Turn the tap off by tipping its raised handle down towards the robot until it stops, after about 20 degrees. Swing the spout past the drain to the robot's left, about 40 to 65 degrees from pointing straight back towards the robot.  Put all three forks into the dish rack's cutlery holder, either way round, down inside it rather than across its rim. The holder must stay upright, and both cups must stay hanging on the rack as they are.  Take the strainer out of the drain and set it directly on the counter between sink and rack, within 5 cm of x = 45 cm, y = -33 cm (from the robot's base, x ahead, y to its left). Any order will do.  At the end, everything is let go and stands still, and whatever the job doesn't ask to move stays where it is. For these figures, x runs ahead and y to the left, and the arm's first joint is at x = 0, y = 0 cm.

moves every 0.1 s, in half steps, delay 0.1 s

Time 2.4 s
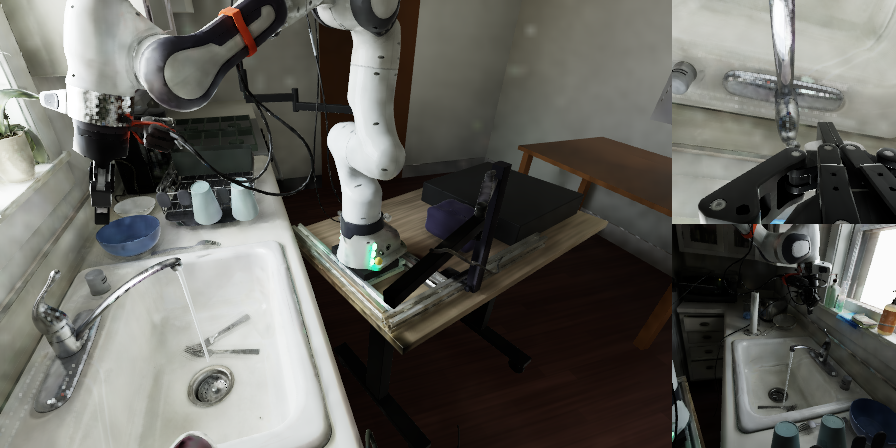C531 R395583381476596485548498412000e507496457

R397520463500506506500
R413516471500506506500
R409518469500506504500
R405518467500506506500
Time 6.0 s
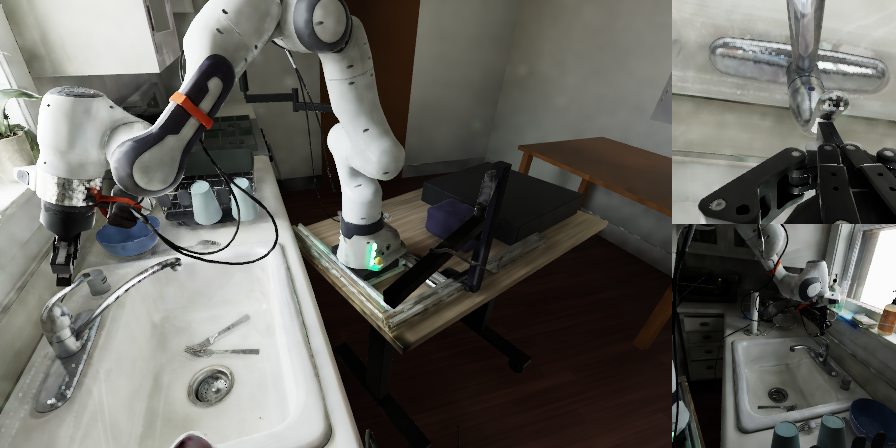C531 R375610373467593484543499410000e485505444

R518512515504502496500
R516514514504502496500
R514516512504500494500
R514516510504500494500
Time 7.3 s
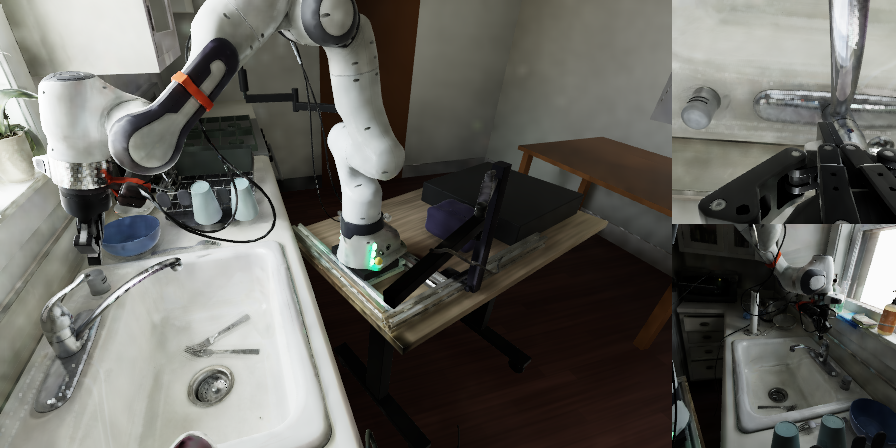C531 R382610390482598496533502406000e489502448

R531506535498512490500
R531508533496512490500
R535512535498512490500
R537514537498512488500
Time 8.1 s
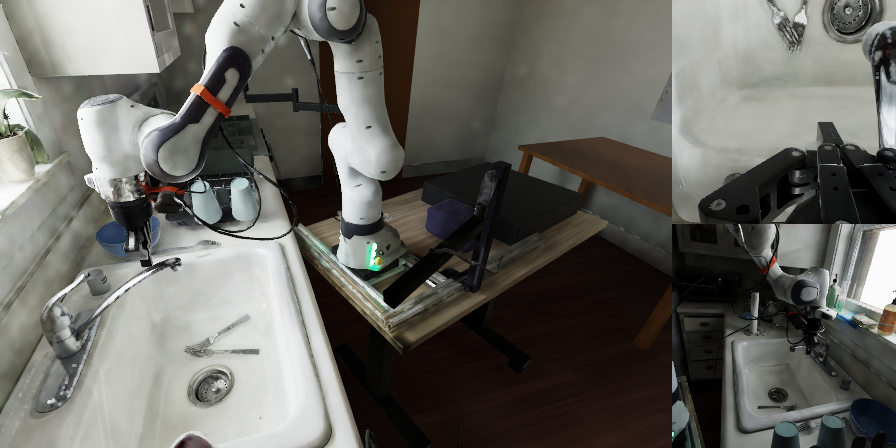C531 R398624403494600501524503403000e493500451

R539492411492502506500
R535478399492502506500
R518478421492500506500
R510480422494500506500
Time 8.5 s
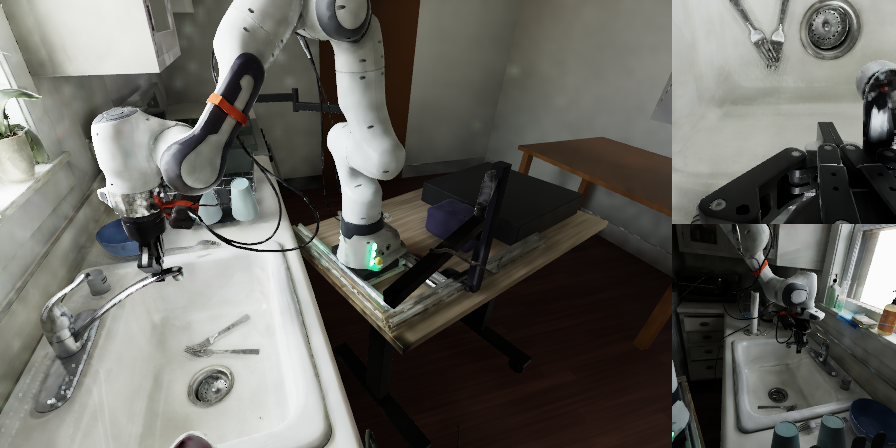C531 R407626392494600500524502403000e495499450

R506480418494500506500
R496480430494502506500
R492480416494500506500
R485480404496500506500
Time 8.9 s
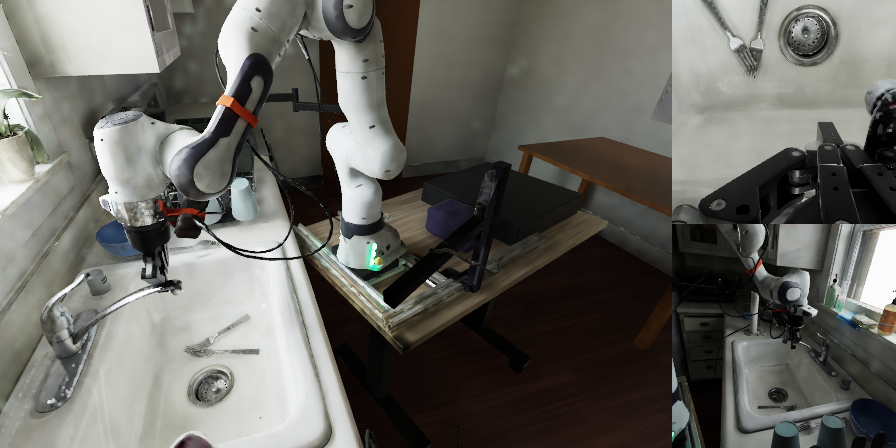C531 R412626385494600500524501403000e496499448

R478482417496500506500
R473486411
R469488413
R465490413
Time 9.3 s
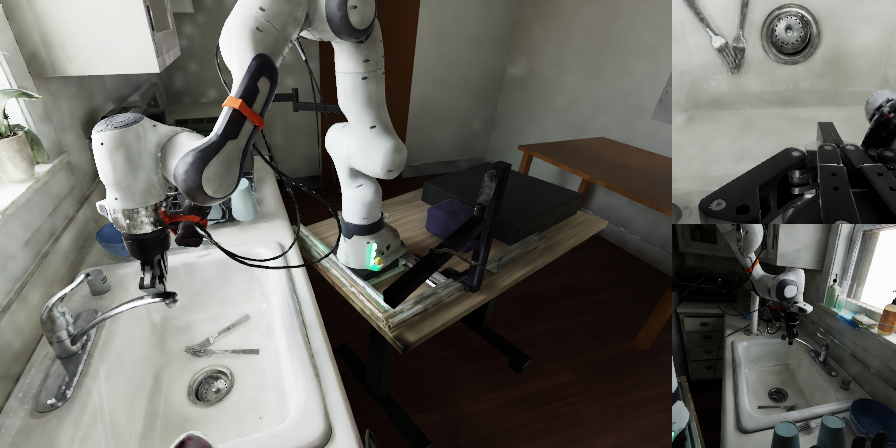C531 R414625377492600499524501403000e495500446

R466490421
R464490429
R464488435
R464488439
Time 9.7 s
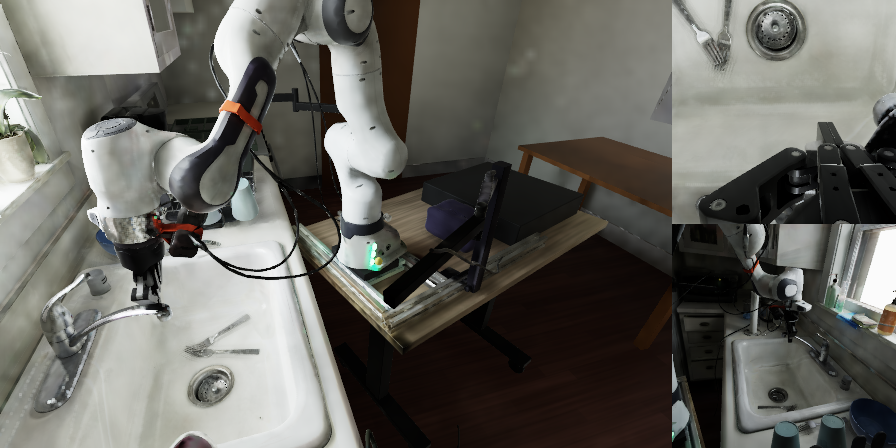C531 R414625371492600499524501403000e493501443

R464486441
R466488443
R466488445
R468488445
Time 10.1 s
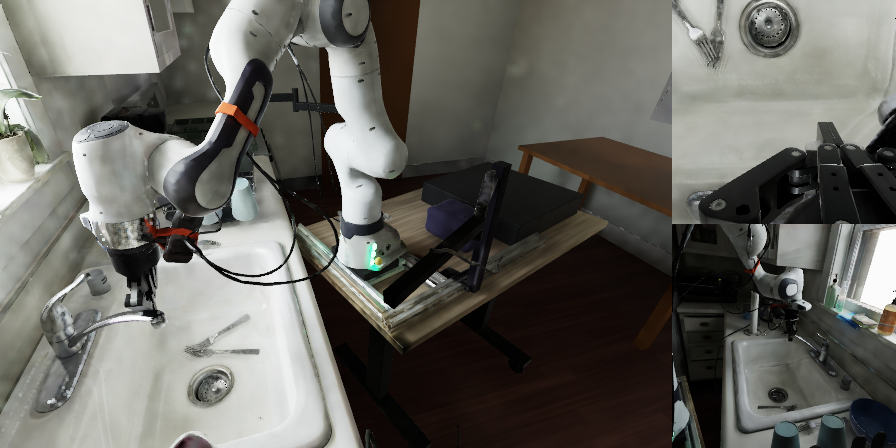C531 R413625367492600499524501403000e492502442

R468488449
R469488455
R469488461
R471486463
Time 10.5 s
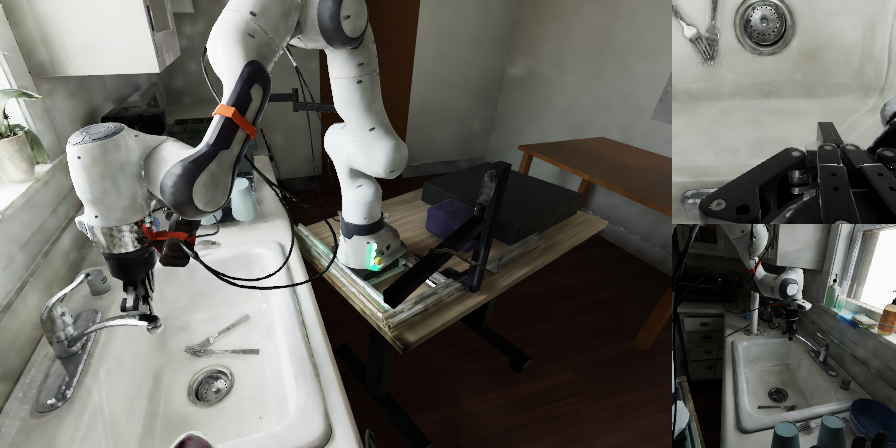C531 R413625366492600499524501403000e491503440

R471486465
R471486467
R475486473
R479486481
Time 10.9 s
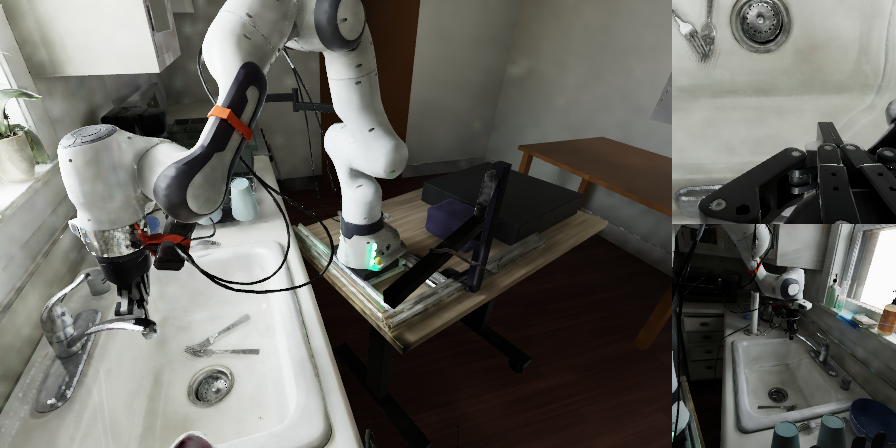C531 R411625362492600499524501403000e489504439

R486488490
R494490496
R498494502
R502498504
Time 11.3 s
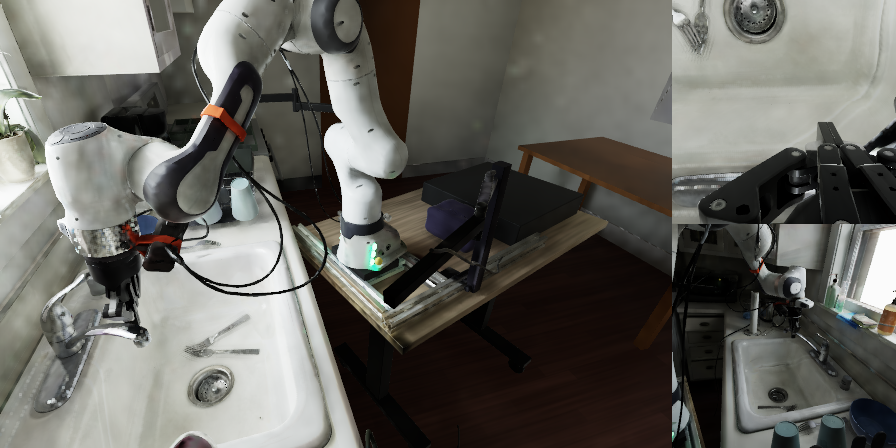C531 R409623361491600498524500403000e488505438

R504500504
R504500504
R504500504
R504500504
R504500504
R504500504
R504500504
R504500504
R504500504
R502498504
R502498502
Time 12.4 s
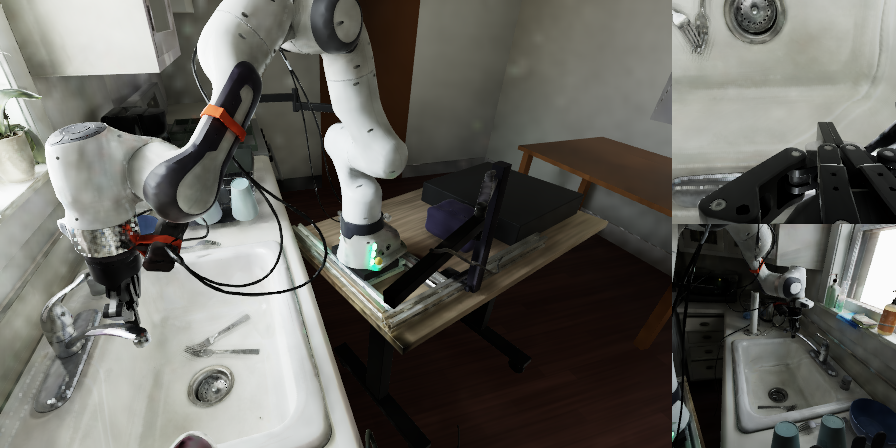C531 R409624361492600499524501403000e488505438

R502496502
R500496502
hold
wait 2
R501502530500496496500
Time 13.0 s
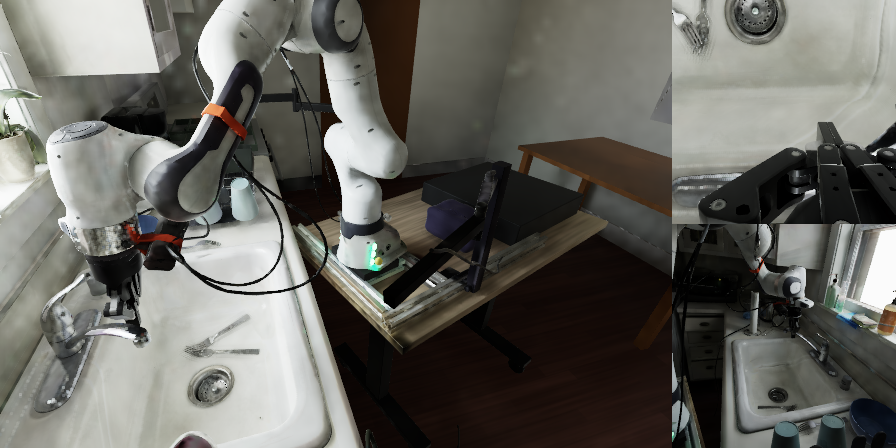C531 R409623361491600498524501403000e489505439

R500506560502490494500
R500506562502490494500
R502504574502486492500
R506504578502484490500
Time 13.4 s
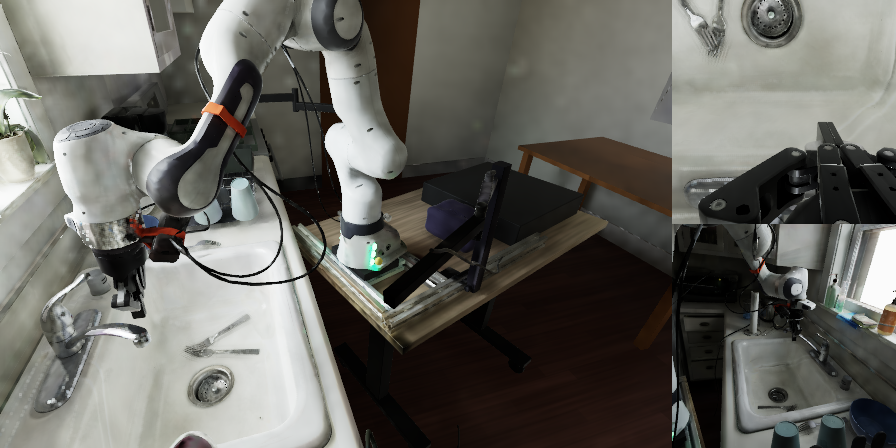C531 R408624370493600501527502404000e490503442

R511506586504484488500
R510504566502488488500
R510508566502486488530
R512514570502484486530
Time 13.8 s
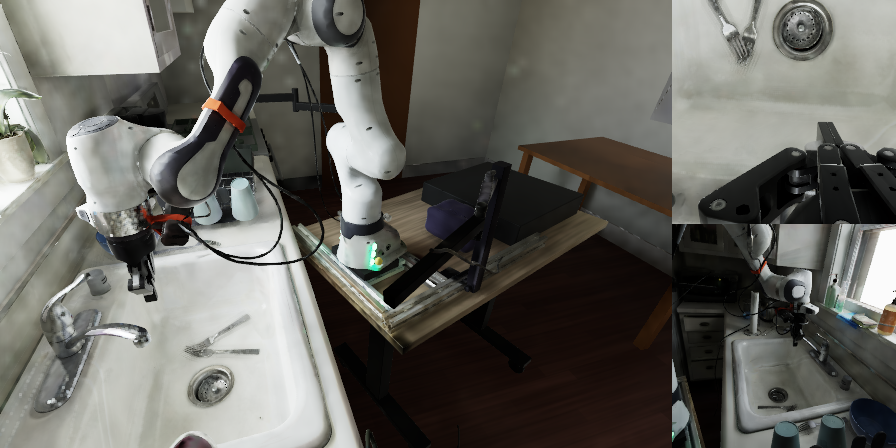C531 R408626382497600503533504406004e491502445

R512520580502484486527
R510516562500488488517
R508522560500486488507
R510528562500484488500
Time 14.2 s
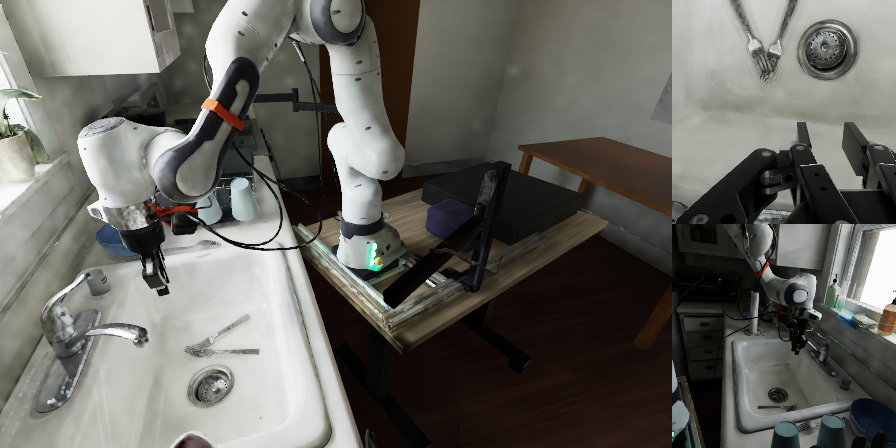C531 R409629393501600506540505408031e491501448

R510536570502484486500
R508528552500488488500
R506536552500488490500
R506544552500486488500
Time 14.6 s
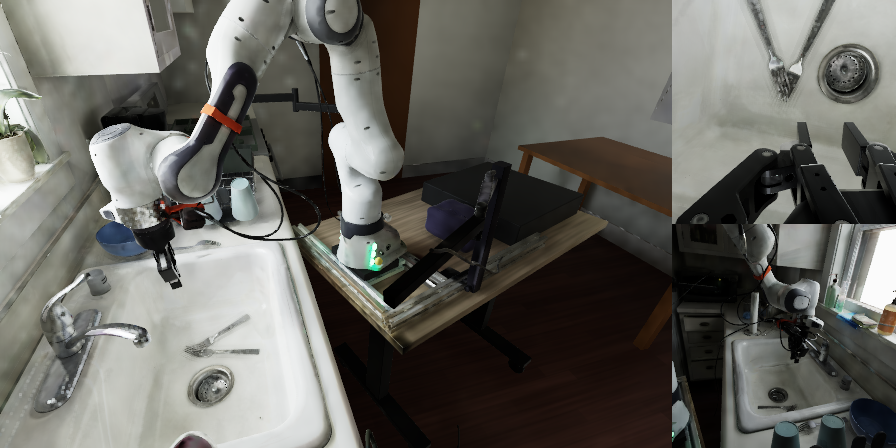C531 R410634404506599509546505411030e490501449

R504556560500484488500
R497548544500486490500
R493560540500486492500
R489568540500484492500
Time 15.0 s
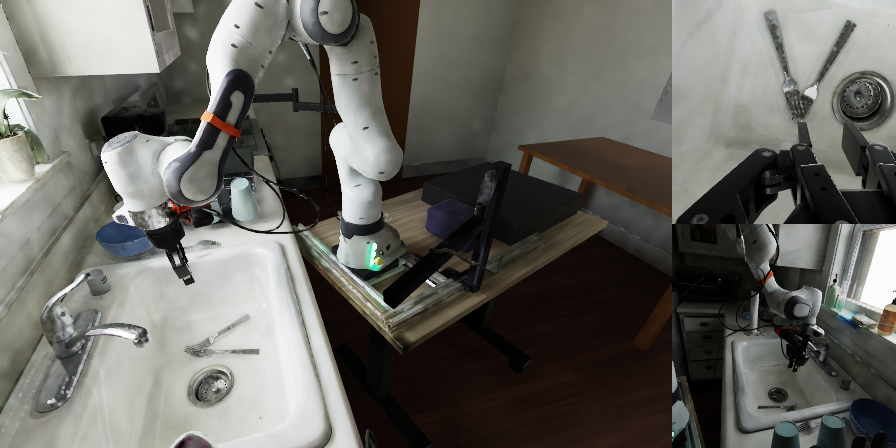C531 R412640413511599511551504414030e488502450

R489580546502482490500
R485568536502486494500
R481576529502486494500
R481584523504482492500
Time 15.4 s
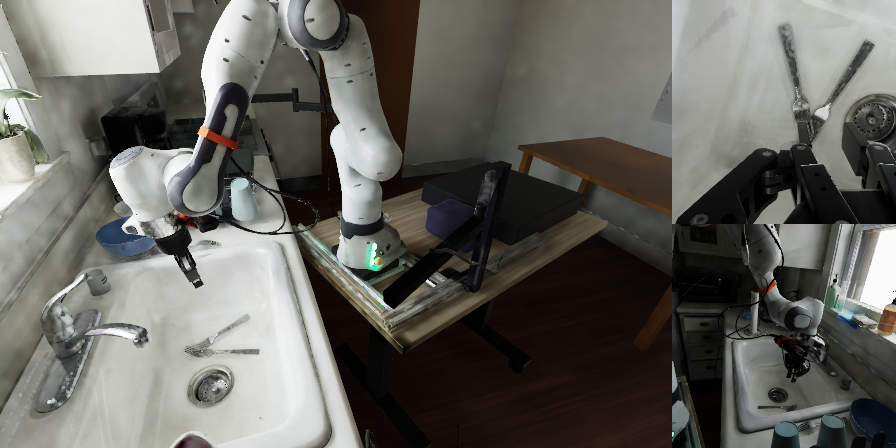C531 R413649420514598513556503418030e483505449

R479596523504480490500
R476580515504484494500
R468586505504486494500
R464590499504484494500
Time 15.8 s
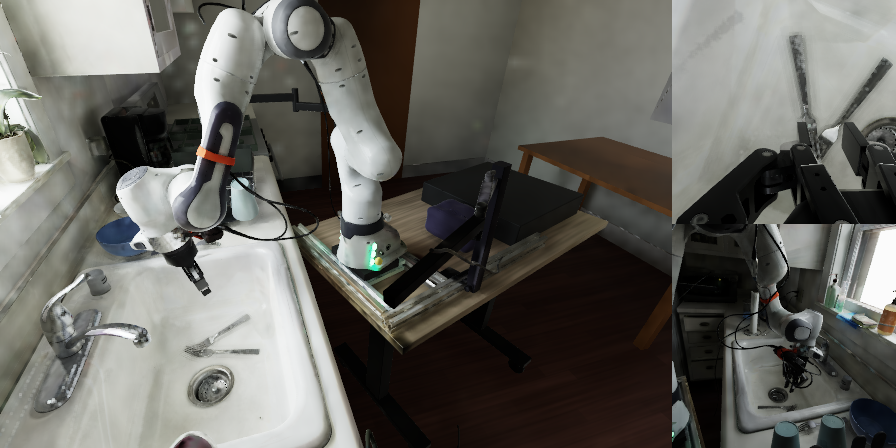C531 R415659423518597517562502422030e476509446

R462590495502484492500
R464588493502486494500
R464580493502488494500
R466570493502488496500
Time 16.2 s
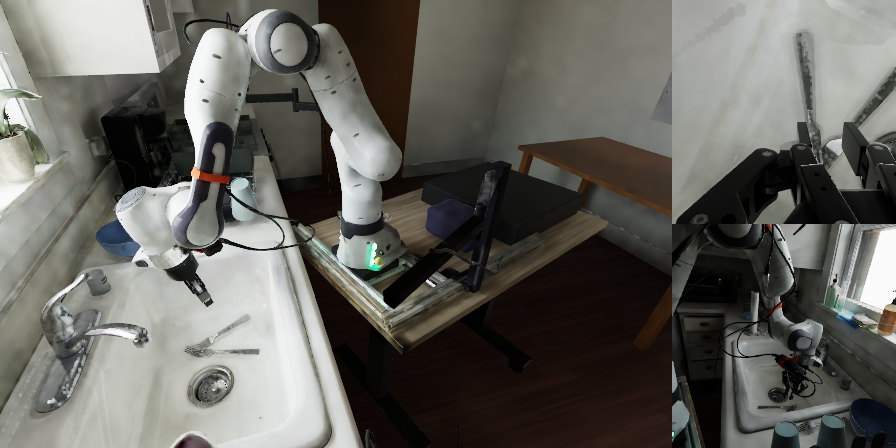C531 R414670423520596519567501425030e469515443

R466558493502490496500
R468550493502490498500
R470544493502492498500
R472540495502492498500
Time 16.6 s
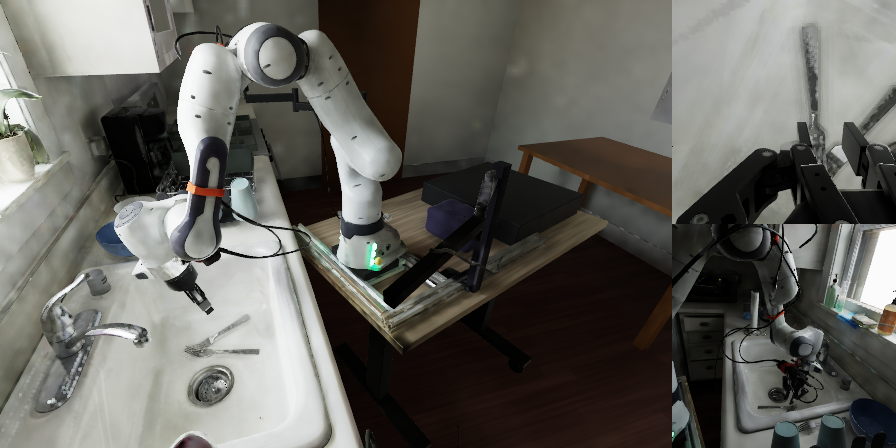C531 R413675423522595521569500428030e465520441

R474538493500492498500
R474538495500492498500
R476536495502494500500
R476530495
